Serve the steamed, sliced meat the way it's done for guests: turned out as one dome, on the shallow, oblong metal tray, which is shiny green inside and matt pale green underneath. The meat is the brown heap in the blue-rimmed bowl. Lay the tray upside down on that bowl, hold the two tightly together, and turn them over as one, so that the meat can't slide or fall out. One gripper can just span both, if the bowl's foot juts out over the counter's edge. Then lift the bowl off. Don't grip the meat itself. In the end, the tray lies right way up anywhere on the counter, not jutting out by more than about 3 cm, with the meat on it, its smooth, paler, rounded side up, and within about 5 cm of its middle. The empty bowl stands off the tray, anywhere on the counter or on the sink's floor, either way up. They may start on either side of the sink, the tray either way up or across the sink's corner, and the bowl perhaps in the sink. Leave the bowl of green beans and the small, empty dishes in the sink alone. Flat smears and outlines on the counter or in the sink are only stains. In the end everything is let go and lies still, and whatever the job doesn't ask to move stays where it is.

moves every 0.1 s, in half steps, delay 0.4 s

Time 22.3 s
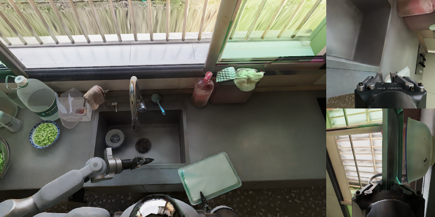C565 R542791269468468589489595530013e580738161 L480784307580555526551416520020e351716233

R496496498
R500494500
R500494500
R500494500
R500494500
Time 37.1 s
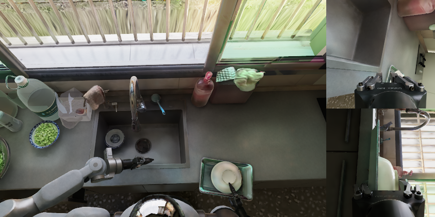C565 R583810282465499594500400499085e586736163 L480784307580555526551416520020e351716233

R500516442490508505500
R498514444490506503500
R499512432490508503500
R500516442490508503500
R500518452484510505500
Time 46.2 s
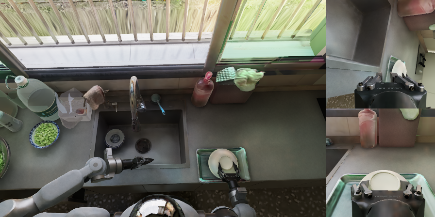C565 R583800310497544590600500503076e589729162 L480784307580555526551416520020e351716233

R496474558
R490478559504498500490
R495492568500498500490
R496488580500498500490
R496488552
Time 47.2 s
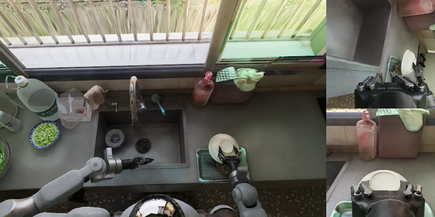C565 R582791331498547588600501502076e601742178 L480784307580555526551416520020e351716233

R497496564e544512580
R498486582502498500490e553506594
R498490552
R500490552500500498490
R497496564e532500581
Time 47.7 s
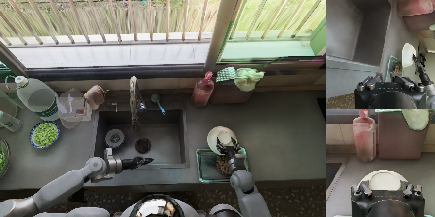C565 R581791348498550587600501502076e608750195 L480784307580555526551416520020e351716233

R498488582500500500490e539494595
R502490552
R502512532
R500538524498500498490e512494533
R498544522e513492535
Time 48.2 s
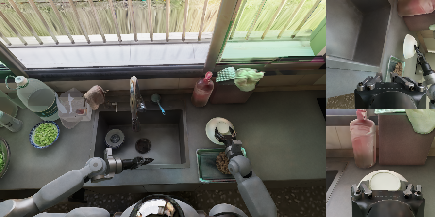C565 R581792362497552585600501503076e616751211 L480784307580555526551416520020e351716233

R503516518
R501514510
R499514508
R498518504e505494508
R500512504e509490511
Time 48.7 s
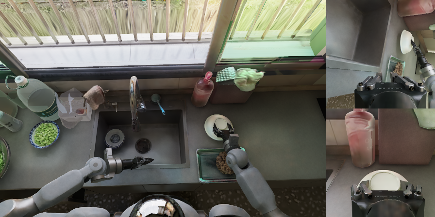C565 R581799367498554584600500503076e619750220 L480784307580555526551416520020e351716233

R502502506
R502498506
R500498506
R500500506
R498502506
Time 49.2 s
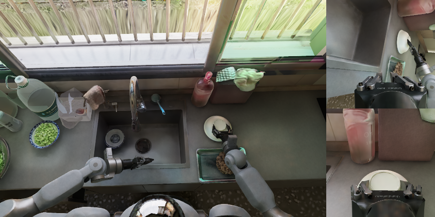C565 R581804367498554584600500503076e619750222 L480784307580555526551416520020e351716233

R498500506
R498500506e504496506
R498498506e506494506
R500498504
R502496502
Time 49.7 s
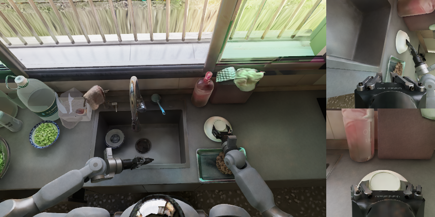C565 R581806367498553585600499502076e619750222 L480784307580555526551416520020e351716233

R502496502
R502496502
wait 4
R500498500500500500527
R500498500500500500527
R500498500500500502524
R498504498498500502508
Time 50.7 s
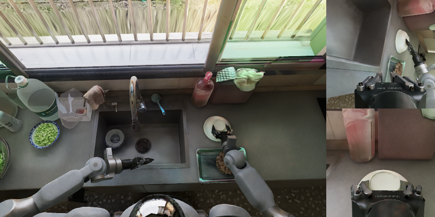C565 R581807368498553585600500503076e620749223 L480784307580555526551416520020e351716233

R497482486
R498458476
R508440469
R517440461
R534440452
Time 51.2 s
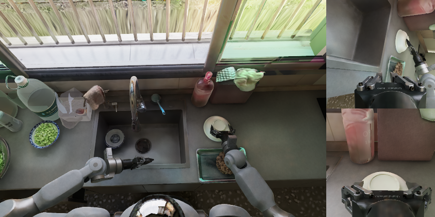C565 R581805367498553585600500502101e621747221 L480784307580555526551416520020e351716233

R542438447
R548436445
R548438443
R552436442
R554434444e468478415
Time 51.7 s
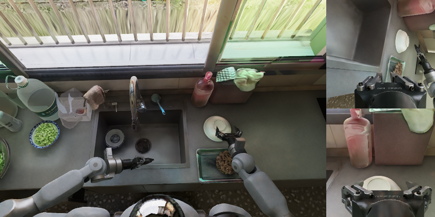C565 R589787356498552585600500503101e624733209 L480784307580555526551416520020e351716233

R535460466e485476453
R511490487
R498504496
R498504498
hold
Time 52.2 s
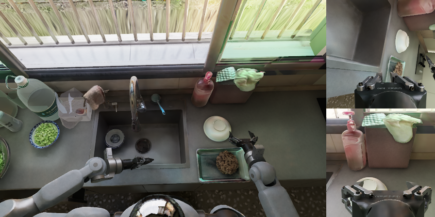C565 R599774345498552585600500502101e620728194 L480784307580555526551416520020e351716233

hold
hold
hold
hold
hold
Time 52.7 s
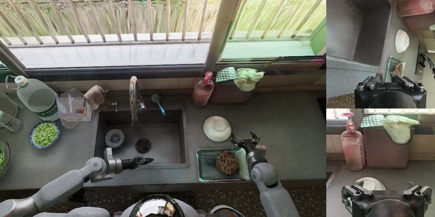C565 R599774345498553585600500502101e620727193 L480784307580555526551416520020e351716233

hold
hold
hold
hold
hold
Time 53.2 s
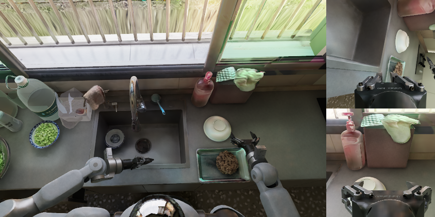C565 R599774345498553585600500503101e620727193 L480784307580555526551416520020e351716233

hold
hold
hold
hold
hold
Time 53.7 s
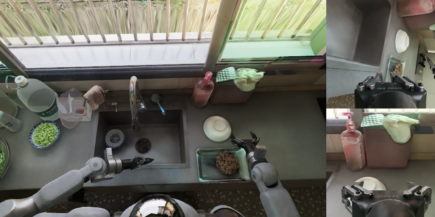C565 R599774345498553585600500503101e620727193 L480784307580555526551416520020e351716233

done
